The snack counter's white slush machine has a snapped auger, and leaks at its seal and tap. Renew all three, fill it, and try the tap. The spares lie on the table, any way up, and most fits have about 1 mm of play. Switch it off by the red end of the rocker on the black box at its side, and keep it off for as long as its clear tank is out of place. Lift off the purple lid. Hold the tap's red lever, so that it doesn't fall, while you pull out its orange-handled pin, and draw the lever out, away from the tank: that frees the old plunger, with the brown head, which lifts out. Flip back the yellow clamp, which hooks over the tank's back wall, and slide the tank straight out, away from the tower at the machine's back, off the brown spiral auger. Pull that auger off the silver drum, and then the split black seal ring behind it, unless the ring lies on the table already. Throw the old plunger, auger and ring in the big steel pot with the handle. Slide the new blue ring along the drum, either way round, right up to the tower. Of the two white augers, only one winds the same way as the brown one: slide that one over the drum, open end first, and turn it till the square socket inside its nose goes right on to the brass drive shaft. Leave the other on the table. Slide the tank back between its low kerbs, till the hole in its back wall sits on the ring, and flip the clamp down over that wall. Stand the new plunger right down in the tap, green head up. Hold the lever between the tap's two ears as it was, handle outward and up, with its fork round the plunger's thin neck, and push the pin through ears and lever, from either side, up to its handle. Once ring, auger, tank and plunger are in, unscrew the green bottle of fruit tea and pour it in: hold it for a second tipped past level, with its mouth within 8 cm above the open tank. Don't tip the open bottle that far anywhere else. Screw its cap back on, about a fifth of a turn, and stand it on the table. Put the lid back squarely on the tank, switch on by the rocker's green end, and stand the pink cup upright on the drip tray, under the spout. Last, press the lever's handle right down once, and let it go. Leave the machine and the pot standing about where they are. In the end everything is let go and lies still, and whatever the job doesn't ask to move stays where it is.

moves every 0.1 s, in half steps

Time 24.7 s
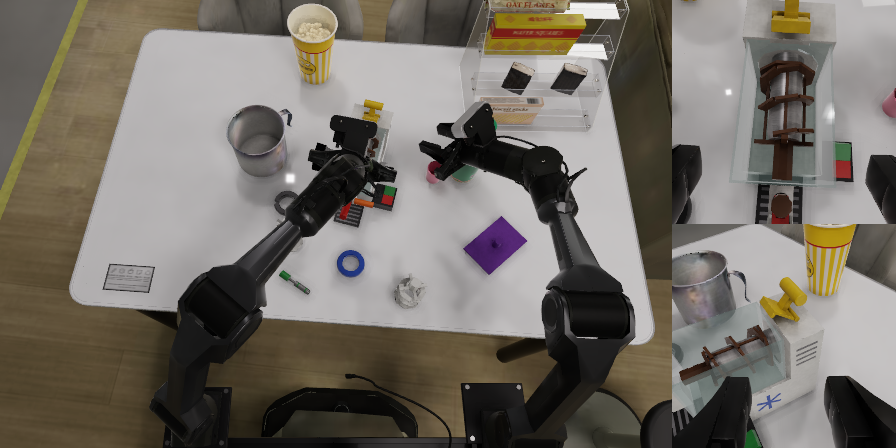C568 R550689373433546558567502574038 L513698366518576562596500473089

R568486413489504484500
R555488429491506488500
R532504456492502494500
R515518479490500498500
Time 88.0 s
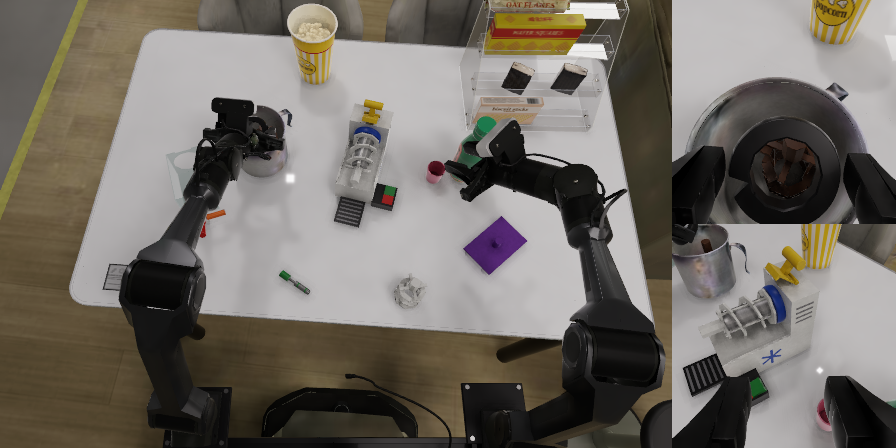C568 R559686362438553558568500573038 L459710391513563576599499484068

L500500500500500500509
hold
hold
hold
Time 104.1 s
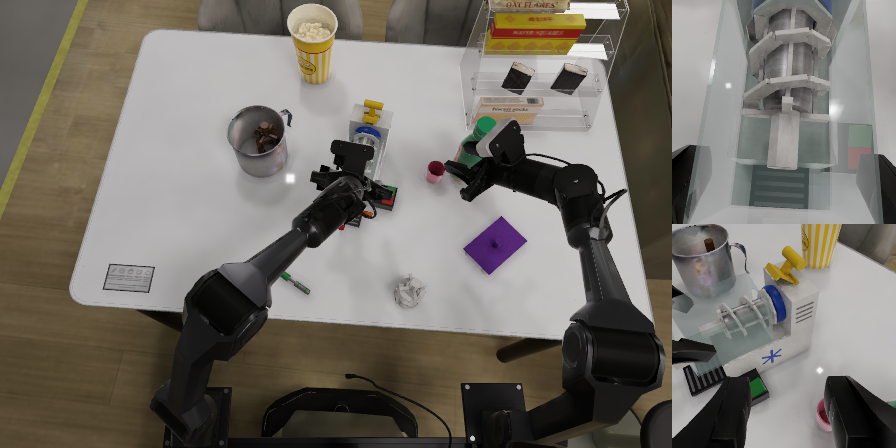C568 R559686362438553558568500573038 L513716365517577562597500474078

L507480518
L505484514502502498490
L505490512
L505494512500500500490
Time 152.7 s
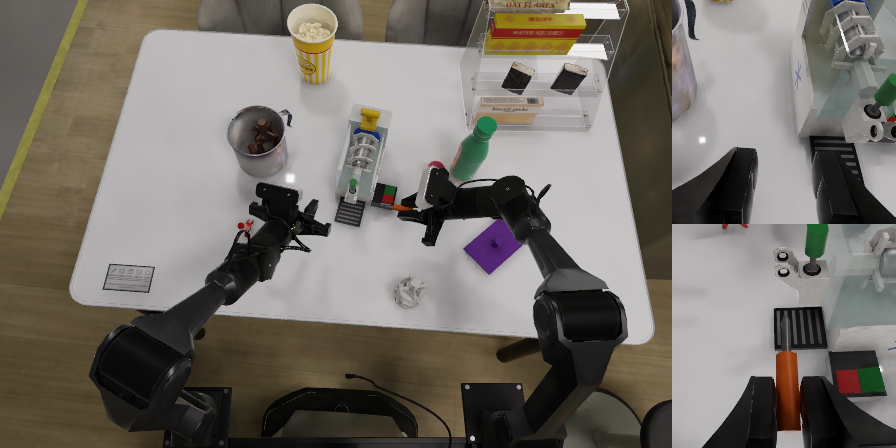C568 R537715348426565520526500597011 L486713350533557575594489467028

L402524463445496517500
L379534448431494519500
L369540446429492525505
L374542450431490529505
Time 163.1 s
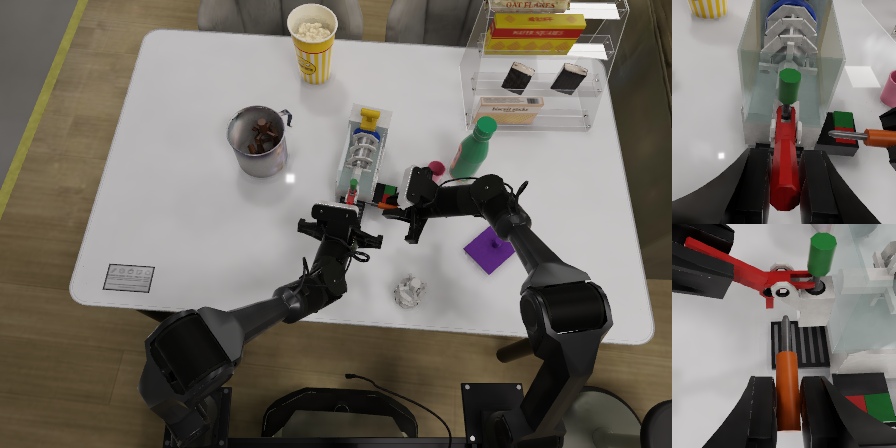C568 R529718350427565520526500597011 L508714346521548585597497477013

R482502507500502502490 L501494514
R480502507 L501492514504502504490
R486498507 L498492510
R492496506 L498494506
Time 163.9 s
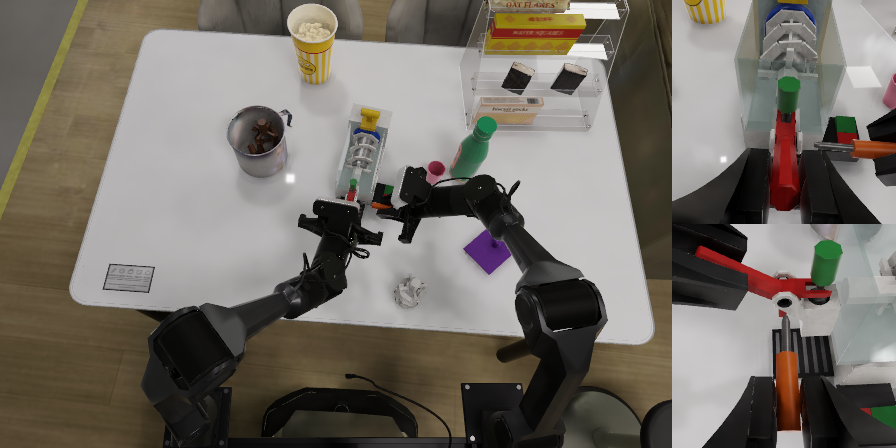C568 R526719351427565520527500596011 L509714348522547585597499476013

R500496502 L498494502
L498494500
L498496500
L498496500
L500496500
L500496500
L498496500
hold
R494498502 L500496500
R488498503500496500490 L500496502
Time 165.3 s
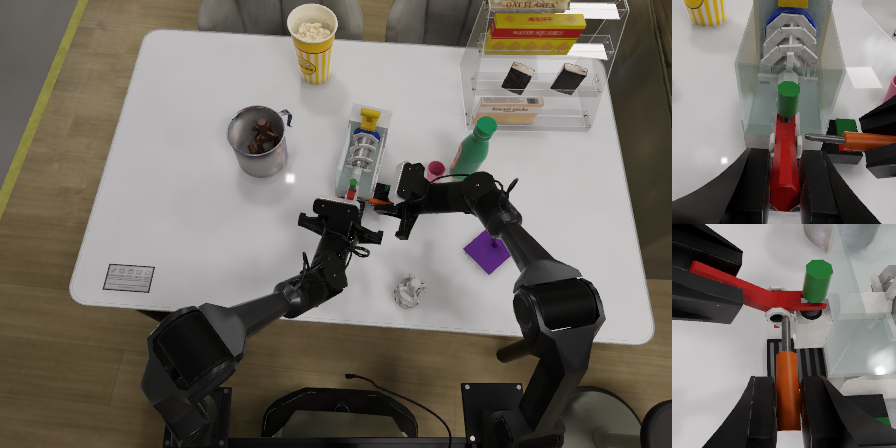C568 R525717352426564521527499596011 L509713348522547586597500476014

R498508494
R498508494
R498508494
R500504496
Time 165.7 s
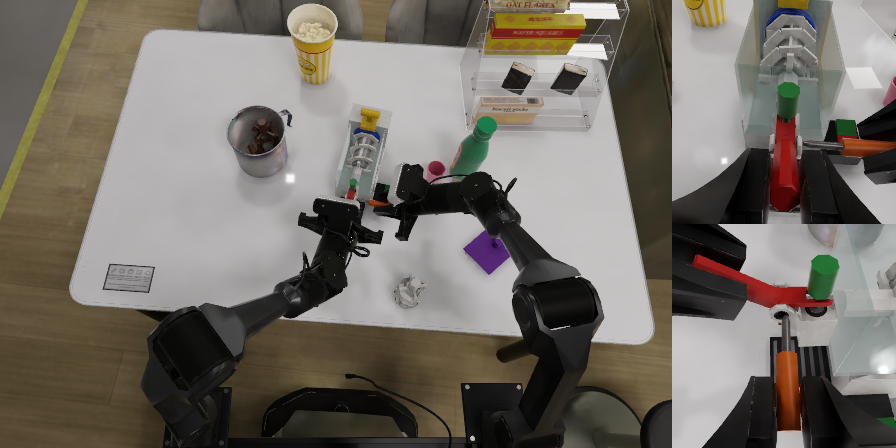C568 R525718352426565520526500597011 L509713348522547586597500476014

hold
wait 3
R494500502502500502490
R488500503502498502490
R486500505
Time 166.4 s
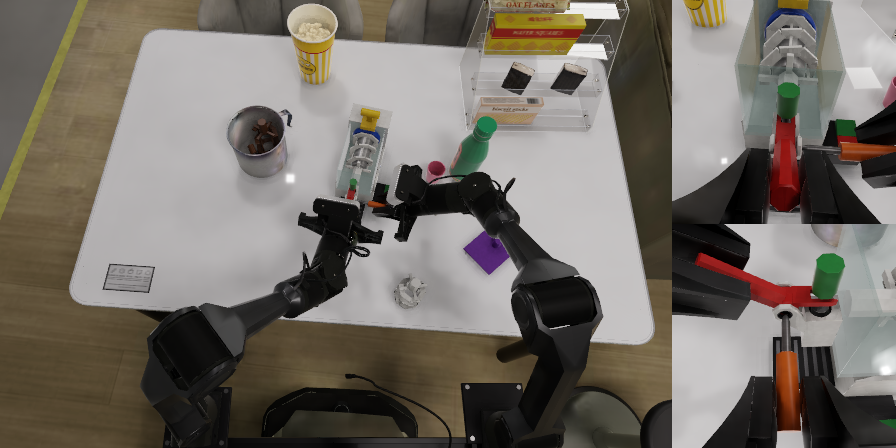C568 R524719351426565519525500597011 L509713348522547586597500476014

R490500504
R494498502
hold
hold
hold
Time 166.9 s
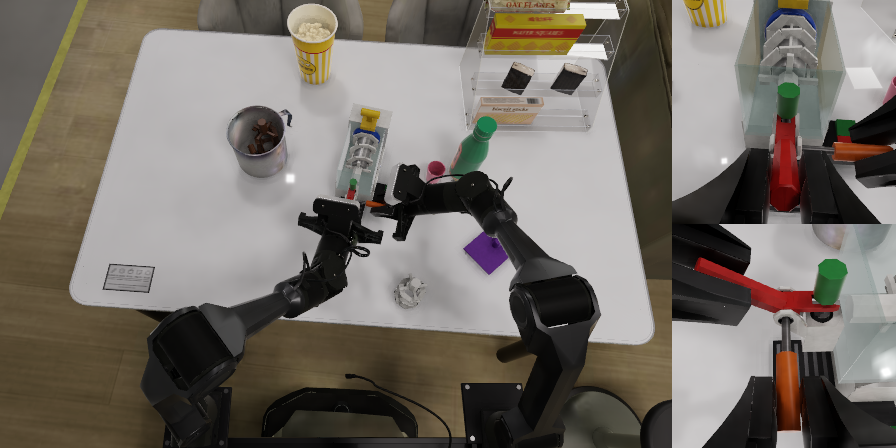C568 R523719351426564519525500597011 L509713348522547586597500476014

hold
hold
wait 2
R494500506
R488500511502502498490
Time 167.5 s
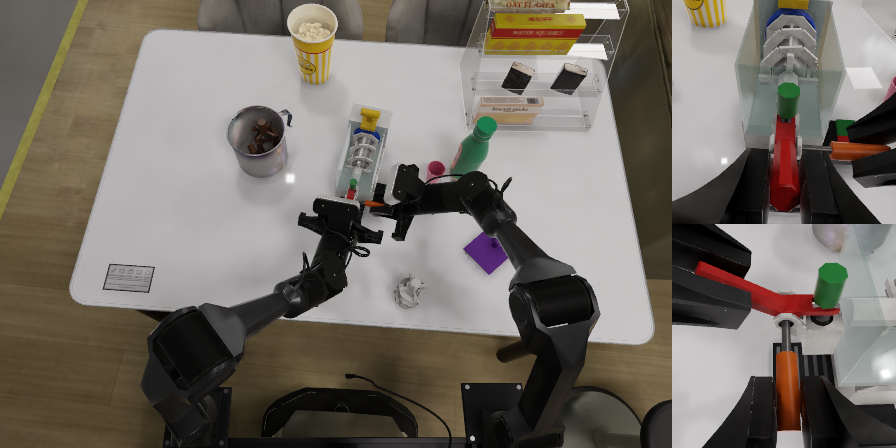C568 R522719352426564519524499597011 L509713348522547586597500476014

R485500515
R488498511
R490500506
R490500504
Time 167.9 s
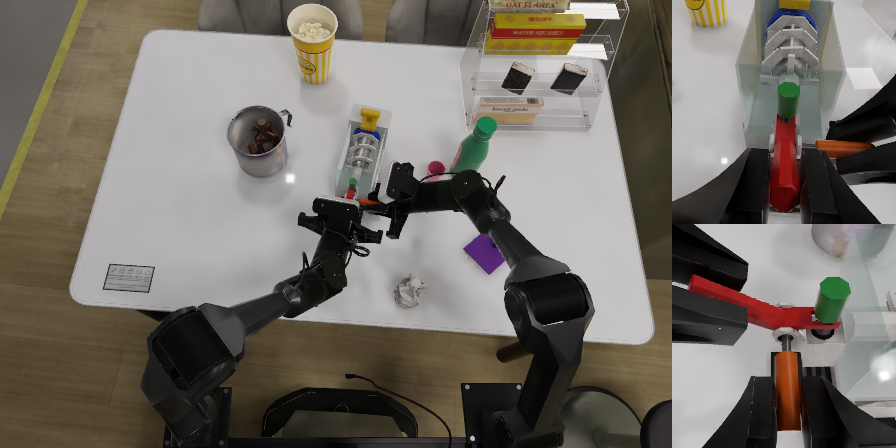C568 R520719353426564520524499597011 L508713348521547586597499476014

R488500503498500498490
R486500503
R490500500
hold
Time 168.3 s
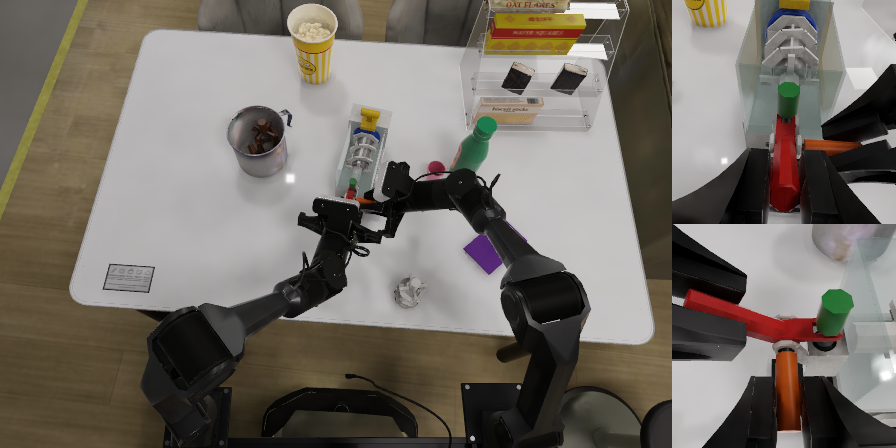C568 R518719353426564519525500597011 L508713348521547586597499476014

hold
hold
hold
hold
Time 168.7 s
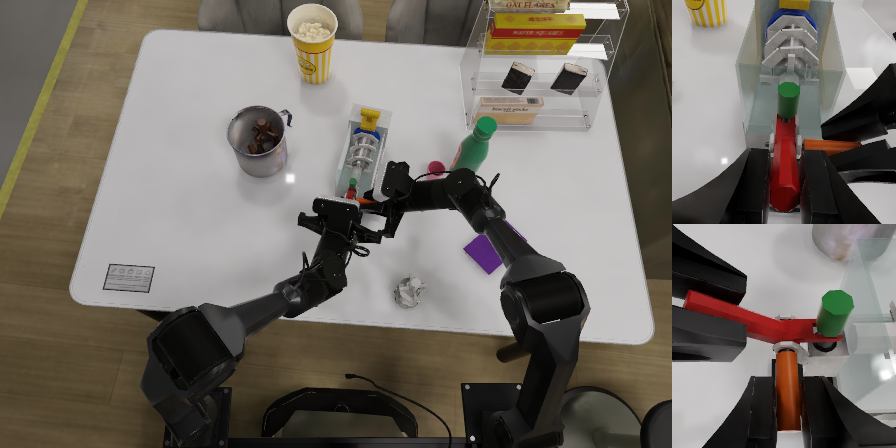C568 R518719353426564519525500597011 L508713348521547586597499476014

hold
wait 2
R498500500
R496502500
R496500500
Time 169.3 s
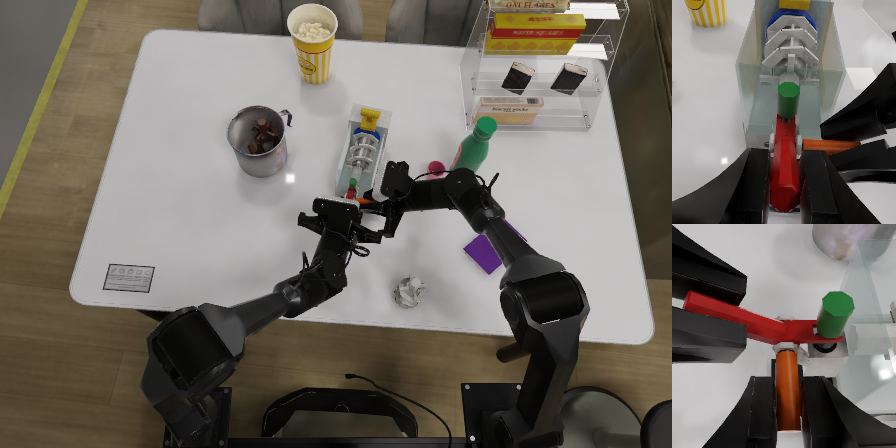C568 R518719353426565519525499597011 L508713348521547586597499476014

hold
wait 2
R498502500500498500514 L500500500500500500516
R498500500500498500513 L500500498500500500516
R500500500500498500511 L500500500500500500512
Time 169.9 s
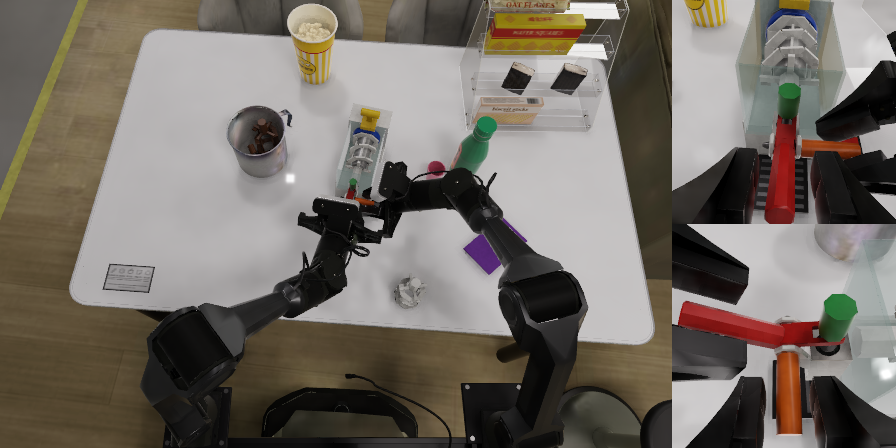C568 R517719353426565518524500597023 L508713348521547586597499476027

hold
R502496502
R504498502
R522484493498500500500 L493490476
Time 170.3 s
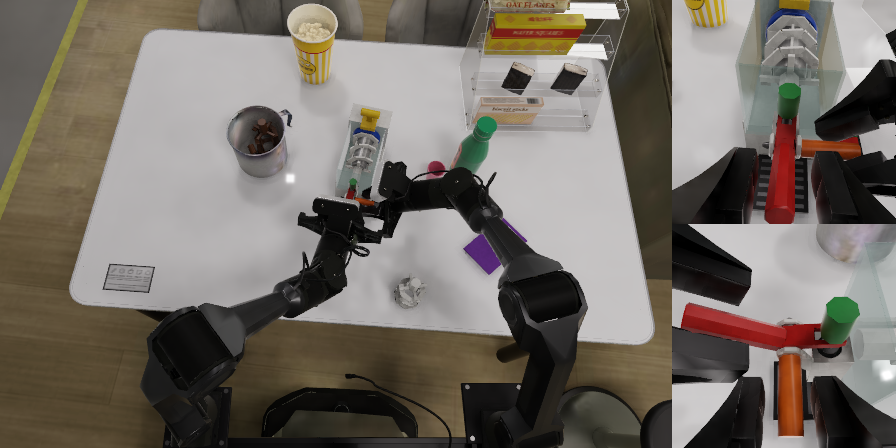C568 R517719353426565518523500597024 L508712348521547586597499476028

R539470486 L488478453
R566466495498510496500 L507468436500514502500
R585468510498522492500 L531464428500526506500
R594502534499546484500 L566454451509546512505
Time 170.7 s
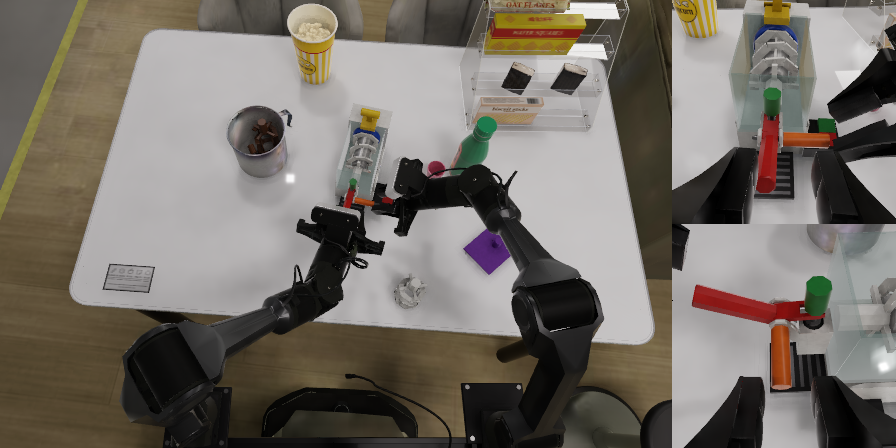C568 R526714353429567521528500596024 L510705340528544585595500469029

R599534551499566478500 L591446470515560517505
R605548563503578476500 L601440481521568525507
R611544567507582476500 L603432483527570529505
R617526565517582479500 L589434480532566533506
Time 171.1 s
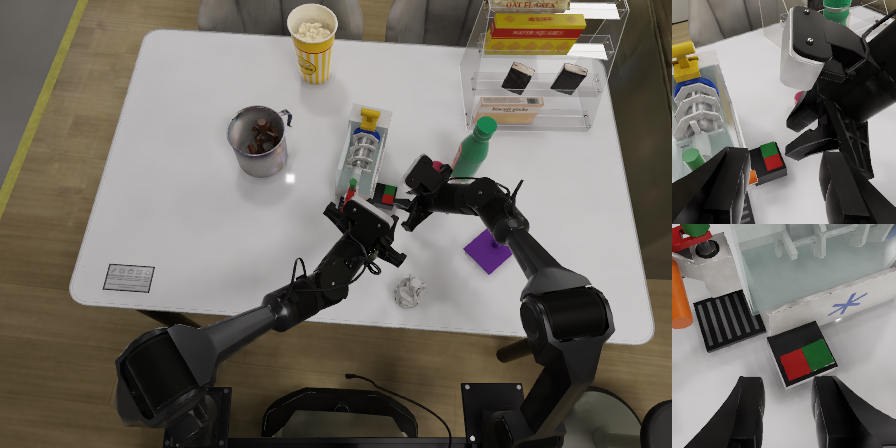C568 R540722359450575542561497579024 L526694337552540576578515439037

R621510562525582483500 L577438478534564534500
R621492556535578486500 L571438473540562534506
R619476553542574490500 L569434469542564532500
R606458545546564494500 L554456463536562538506
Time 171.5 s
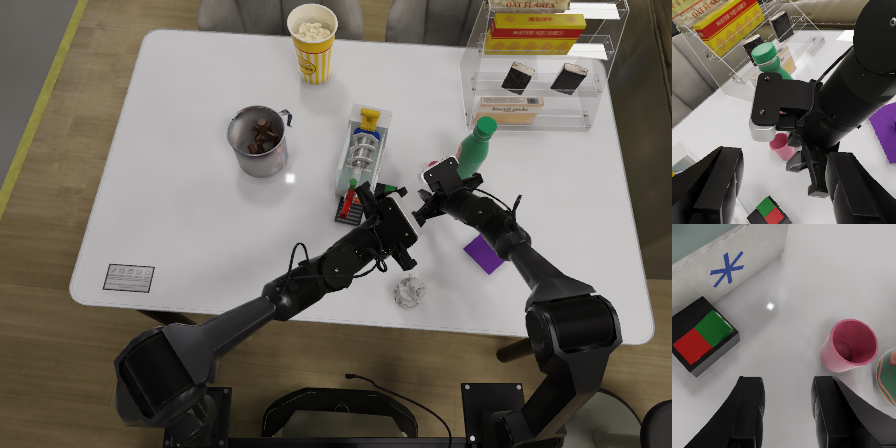C568 R554725365473573563585487551024 L536684335567535565552540425044

R578448536546544498500 L535480472521542529500
R549450528538524500500 L515500481507522518500
R548428532554524507500 L513500481505518514500
R533434528550514506500 L509498486503514518500
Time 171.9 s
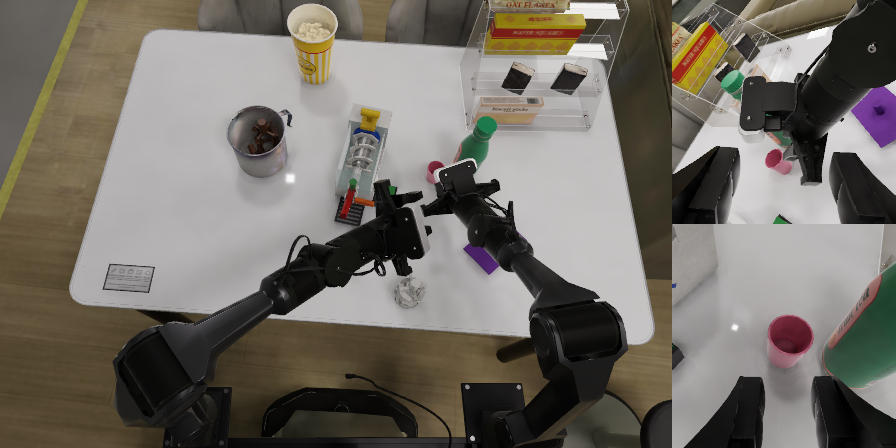C568 R564722367488562577595483528024 L540682331575539553525558422047

R554428534558522505514 L511490481515526529500
R570428533564530505514 L509486482524534539500
R574438531564528507531 L501484482532542547507
R568448531560522507525 L493486486536542546507
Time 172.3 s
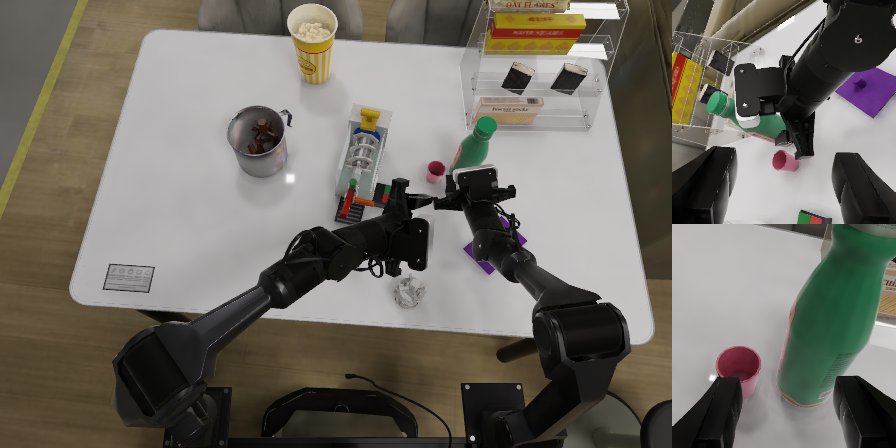C568 R573718369499544590599486508054 L541679328575550544493572431052

R547478522545510512540 L480494495536540552506
R529500515533500518529 L470496501537538554500
R518510509523496519516 L456498510535530556500
R514512507521494519500 L447504517533524557500
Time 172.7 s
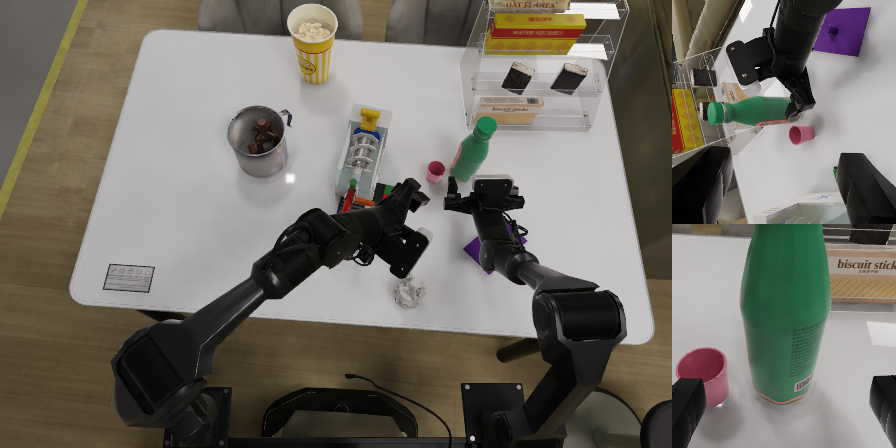C568 R580724369501540592600498500088 L534678329565564541454576455056

R504492510521494511500 L441506525528516553500
R498474510524492503500 L441504529526510549500
R493460512524492497500 L463502520515506527500
R493458514526492495500 L486502509505502512500
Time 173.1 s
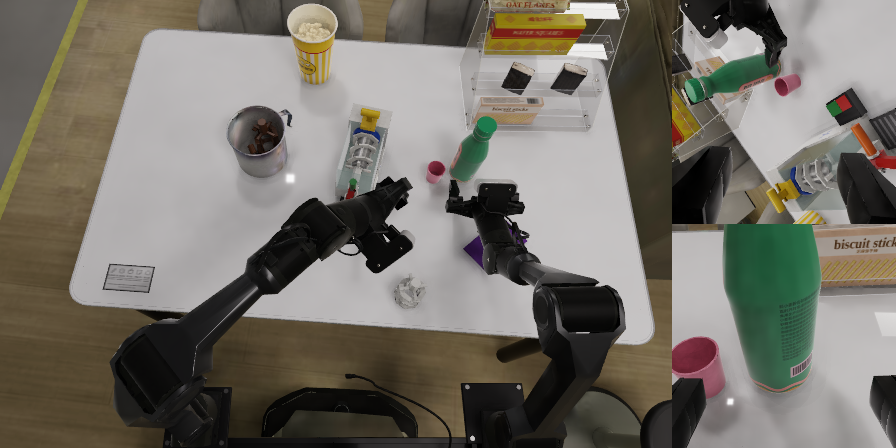C568 R581727369499541591600503499089 L525678333550572548432567470056

R493460514524492495500
R493460514524492495500 L508500496494500494500
R495462512522494495500 L510502496494500494500
R496466510520496497500 L510502496494500494500
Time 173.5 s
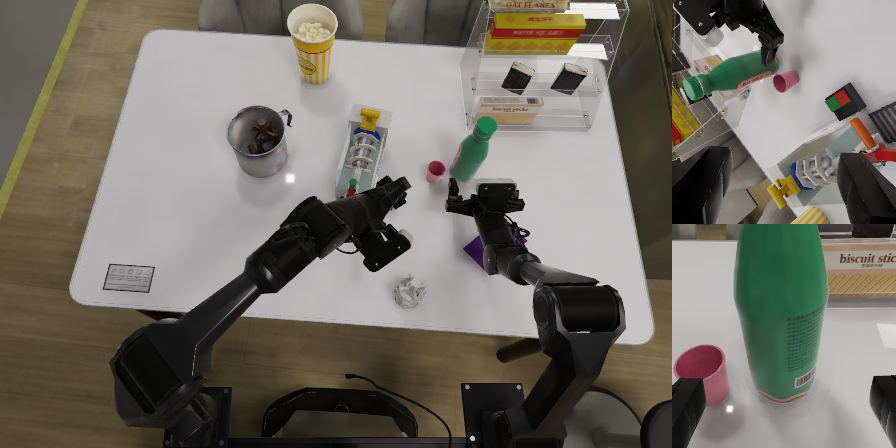C568 R580725370497536593600501503089 L524678334549572548431566471056

R498472508516498499500 L510502494494498494500
R500480506512500499500 L508504496496498494500
R500488504506500500500 L506504498
R500494502 L504504500
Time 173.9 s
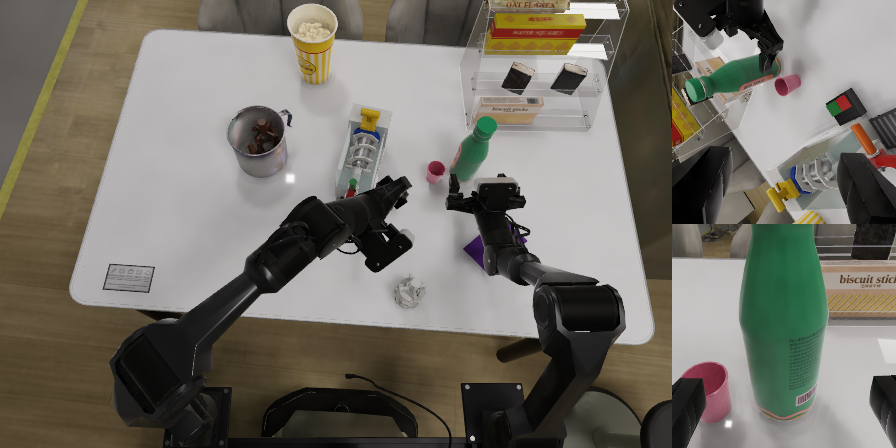C568 R580723371497531595600500503089 L525677333551572547433567469056

L504504500
L502504500
L502504500
L502504500
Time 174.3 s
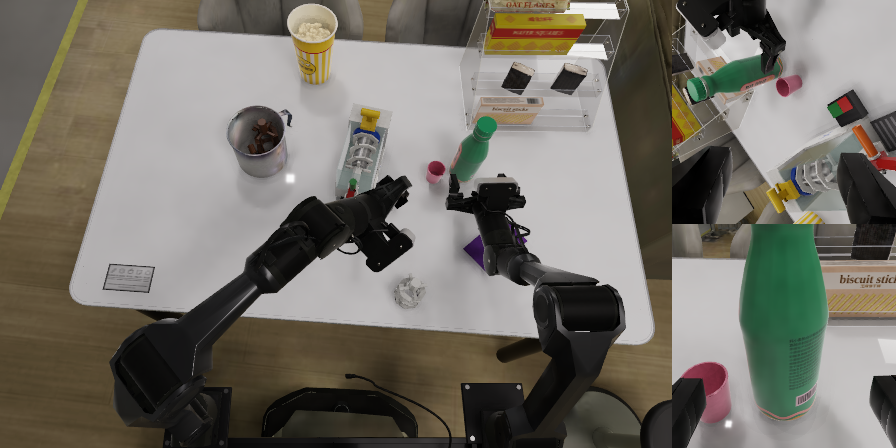C568 R580723371497531595600500503089 L525677333551572547434568469056

hold
hold
R497504524
R492510548
R491512566
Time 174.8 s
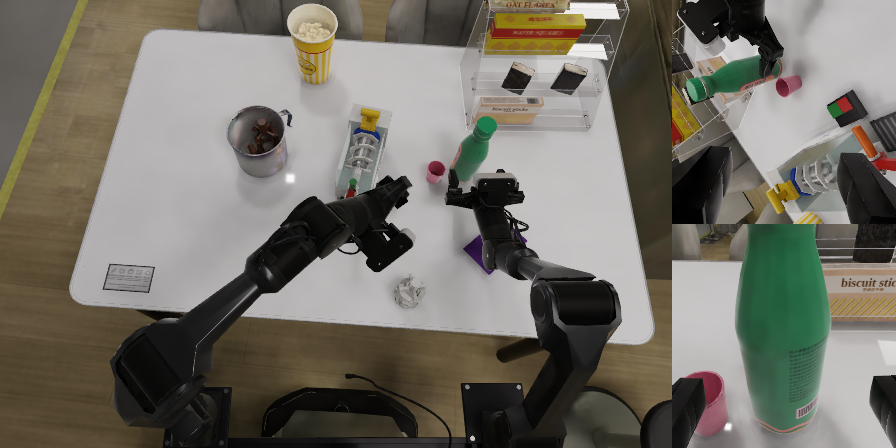C568 R580723375497530595600500503089 L525678333551572547434568468056

R491512570
R491508562
R493504554500498500500
R492508544
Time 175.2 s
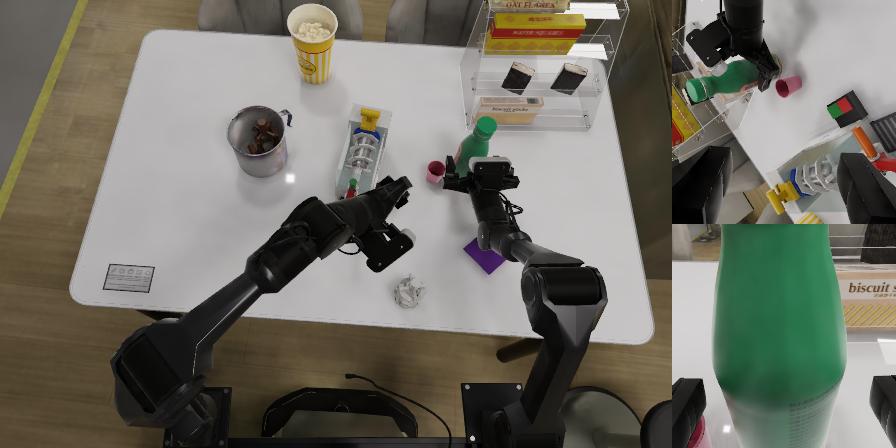C568 R580726385498531595600501502089 L525678333551572547434568468056

R492510536
R491506522
R490498510
R490488506
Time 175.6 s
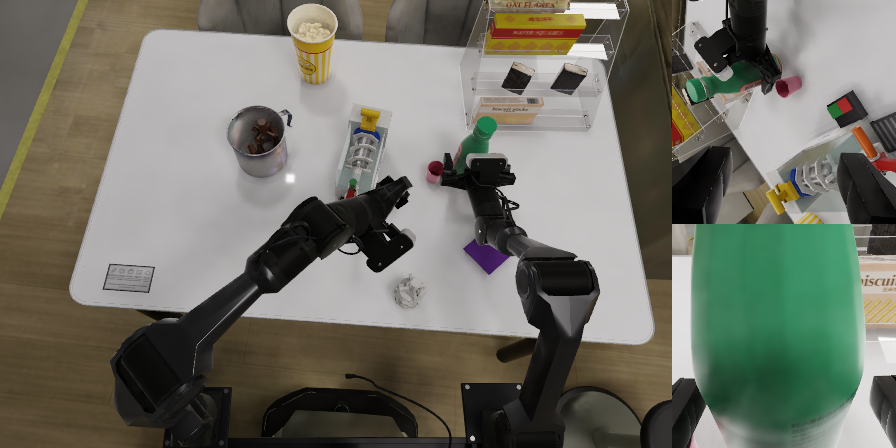C568 R580730388498532595600501502089 L525678333551572547434568468056

R490484504
R490484504
R490486504
R494486504
R494488502
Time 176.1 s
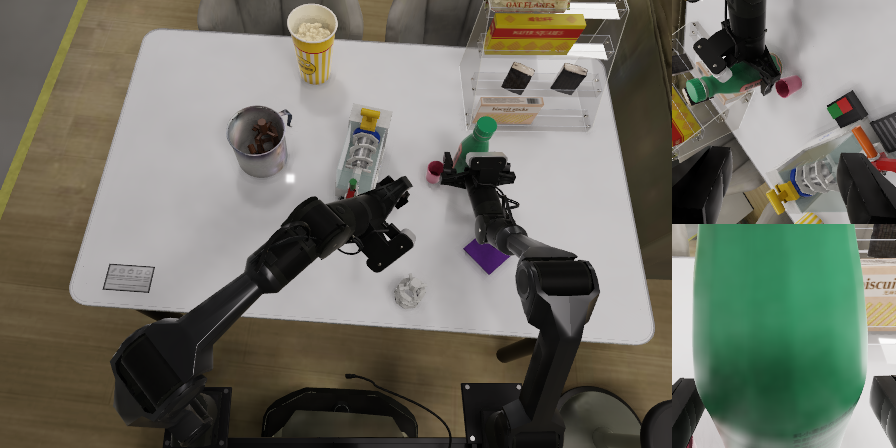C568 R580729389497532595600500503089 L525678333551572547434568468056

R496490500
R496490500
R498492500
R500494500
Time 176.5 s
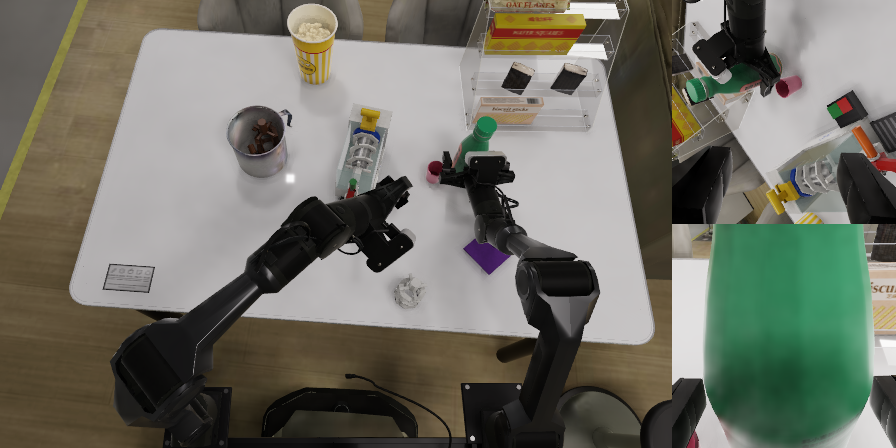C568 R579728389497531595600500503089 L525678333551572547434568468056

hold
hold
hold
hold
hold
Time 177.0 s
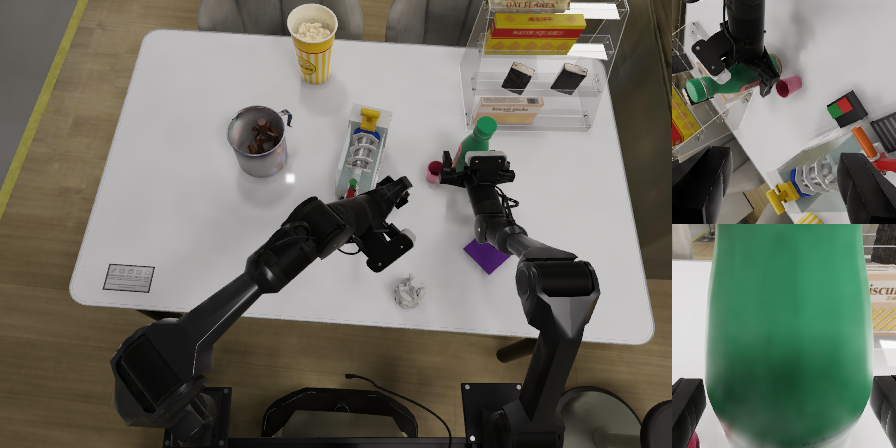C568 R579728389497531595600500503089 L525678333551572547434568468056

R502500500500500500462
R500500500500500500462
R500500500500500500475
R500500500500500500489
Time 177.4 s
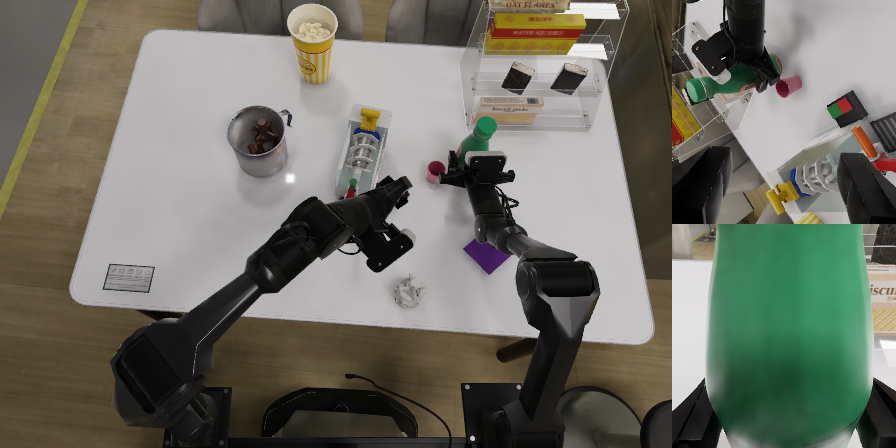C568 R579728389497531595600500503062 L525678333551572547434568468056

R500500500500500500489
R500500500500500500490
R500462504508500500490
R500424506514500501490
R498394504514500499490
R496366506518498499490
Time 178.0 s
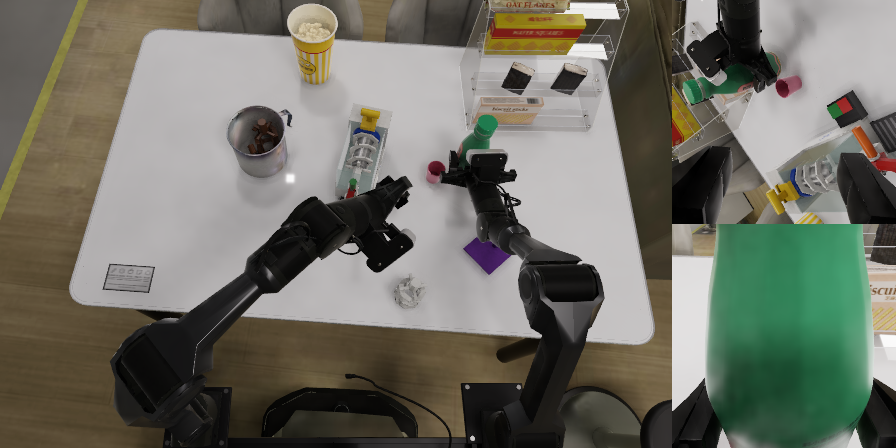C568 R579725388497534594600500504062 L525678333551572547434568468056

R486336495524492493490
R475324485525486487490
R457344470533478476490
R442374457537470468490
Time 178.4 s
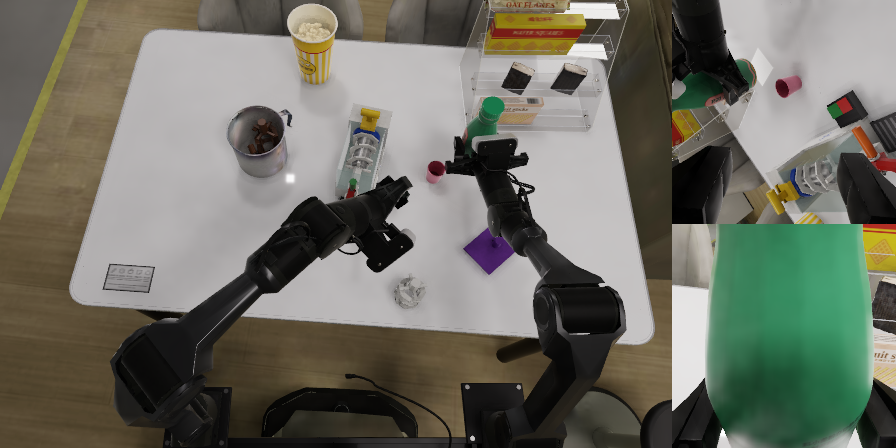C568 R575705384491528596599492512062 L525678333551572547434568468056

R440416457535470468490
R444440461529472471490
R444452461529472473490
R444454455531470471490
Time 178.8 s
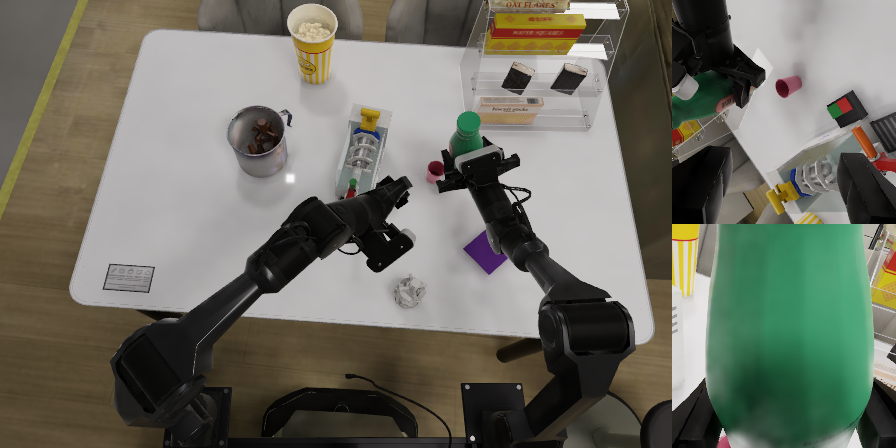C568 R567702377479524595592473527062 L525678333551572547434568468056

R429468441534464462490
R417482432536458456490
R415502430536456454490
R419518434534458456490
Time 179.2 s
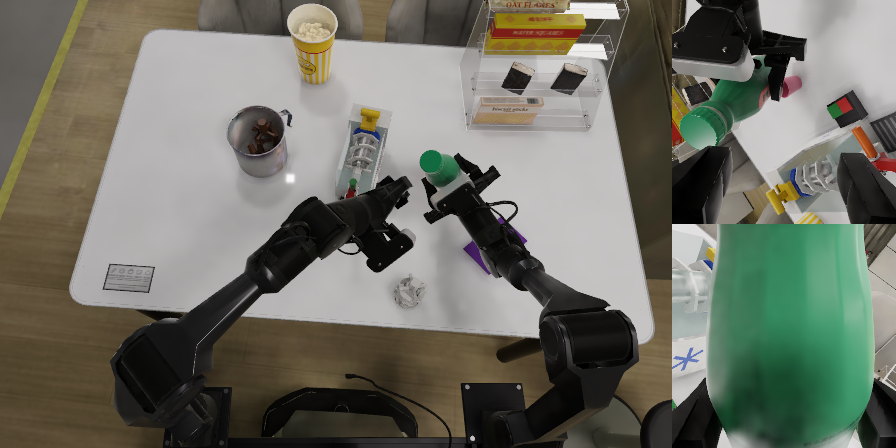C568 R555706365462522590572447544062 L525678333551572547434568468056

R433526443526464461490
R446532450518468465490
R467516474513482481490
R484500493510492496490
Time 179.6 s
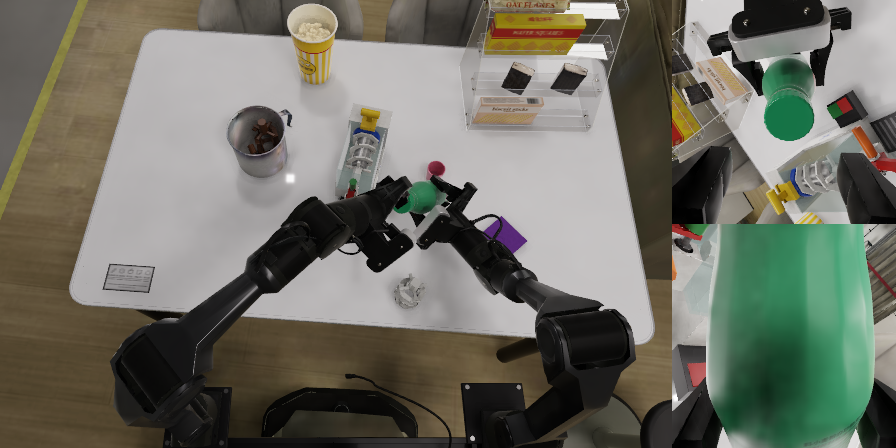C568 R547712356451527583550431552062 L525678333551572547434568468056

R492486504508498506490
R496482510508500510490
R496482510508500510490
R498482510508502510490
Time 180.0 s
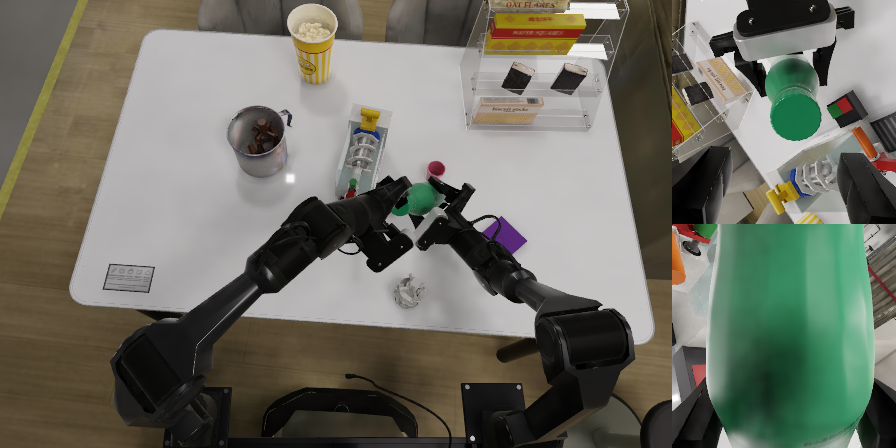C568 R546712355450525583550430552062 L525678333551572547434568468056

R498484510506502508490
R500488508504502506490
R502494506
R502496504
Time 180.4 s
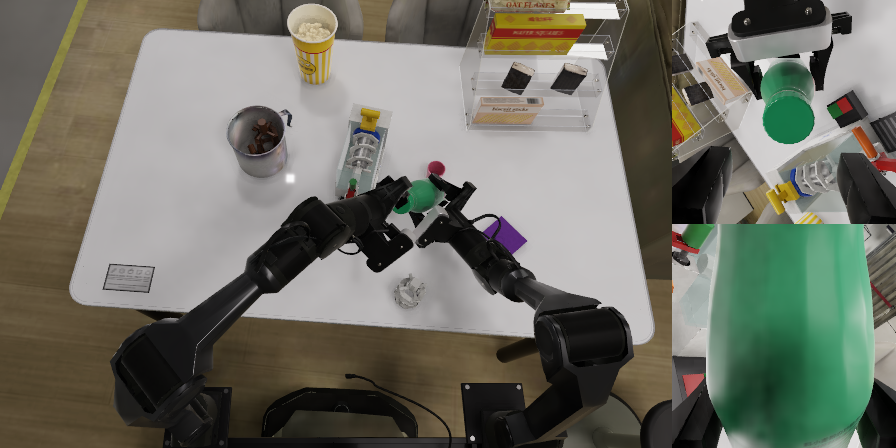C568 R546710356450522584552430550062 L525678333551572547434568468056

hold
hold
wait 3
L514512507502500500500
L529522515504498498500
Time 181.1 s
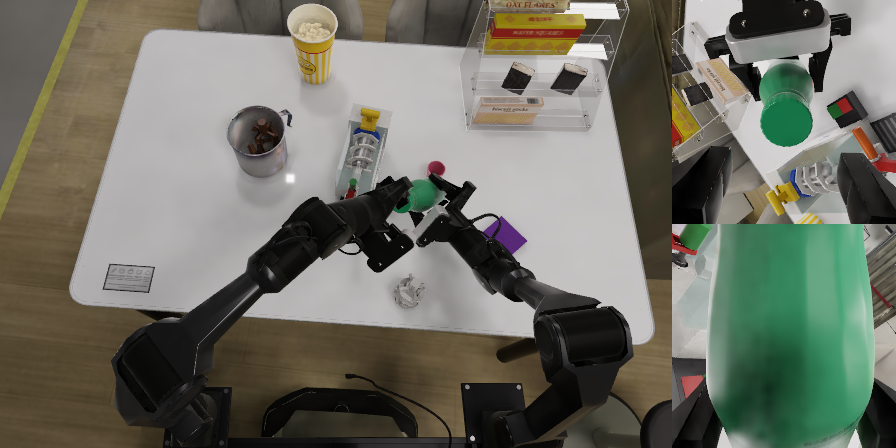C568 R546710357450522584552431550062 L526679334551572547433568469056

L537532522504498496500
L537534528504498496500
L529530529
L523522527
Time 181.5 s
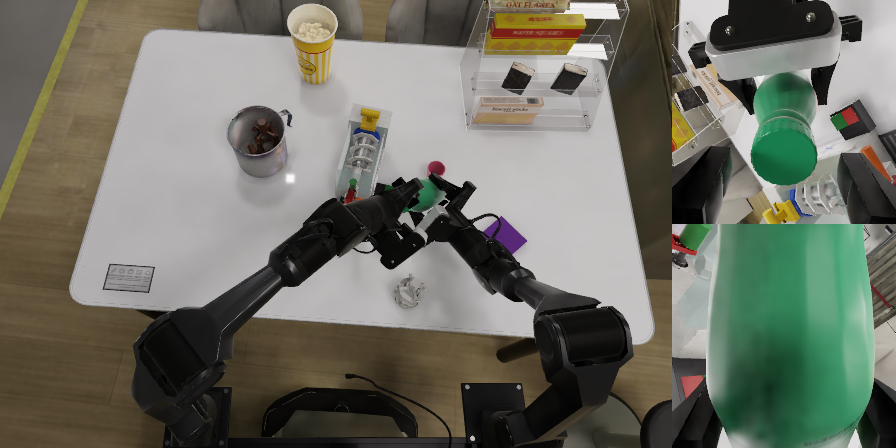C568 R546710357450522584552431550062 L532687337550572548433568468056

L517518521502498498500
L513516517500498498500
L507504512
L504492508
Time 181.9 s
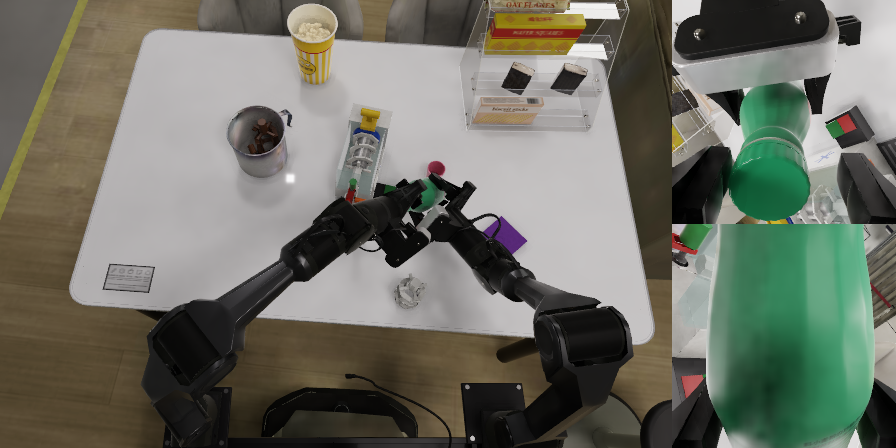C568 R546710357450522584552431550062 L533692339549573547433566467056

L500484506
L500484504
L498482504
L498482504
L498484504
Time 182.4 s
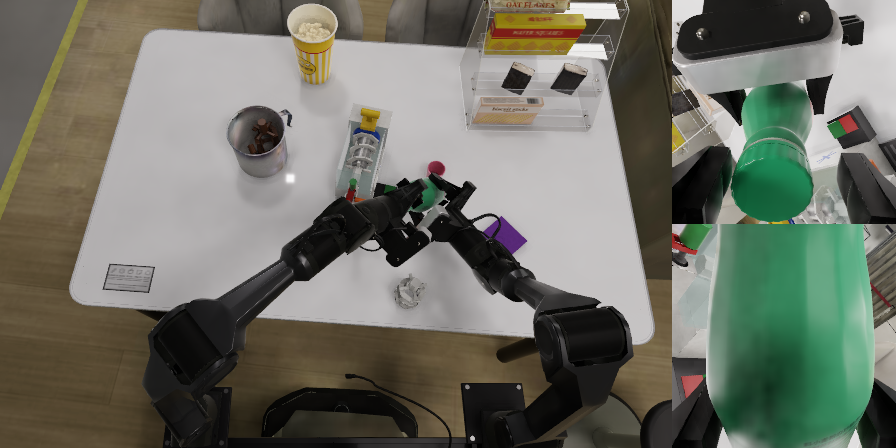C568 R546710357450522584552431550061 L534691340550573547433567468056

L498486502
L498490502
L500492500
L500494500
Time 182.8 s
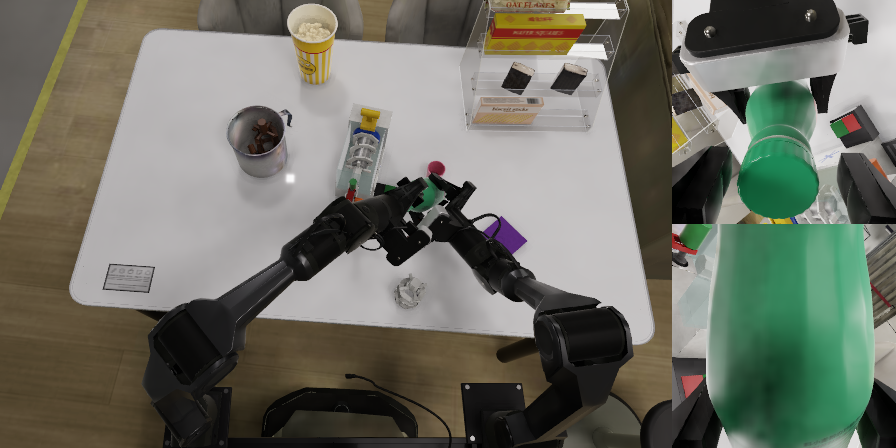C568 R546710357450522584552431550061 L534691340550572548433567468056

L500494498
L500496498
hold
hold
hold
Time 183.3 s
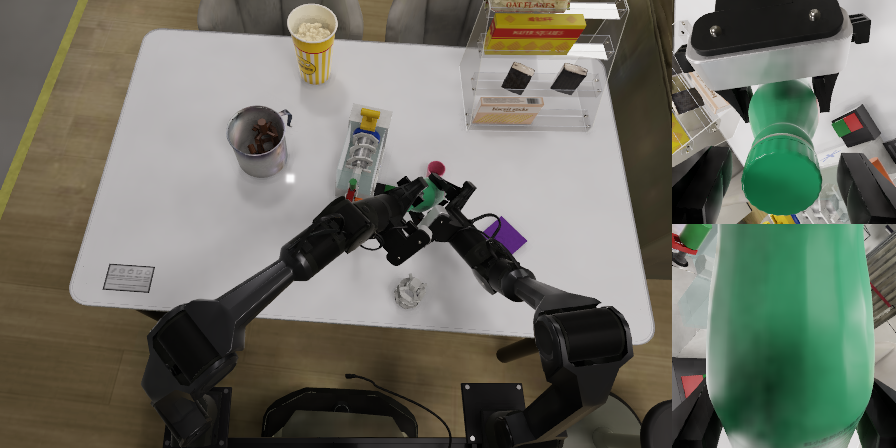C568 R546710357450522584552431550061 L534690340550572548434568468056

hold
hold
L498498502
L498498502
L498498502
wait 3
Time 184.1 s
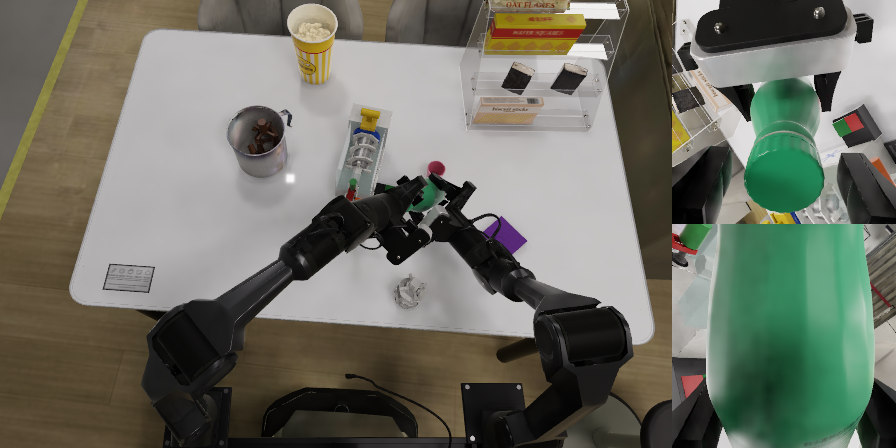C568 R546710357450522584552431550061 L534690340551572548434568467056

L498500500500500502472
L498500500500500502472
L498500500500500502484
L500500500500500502489
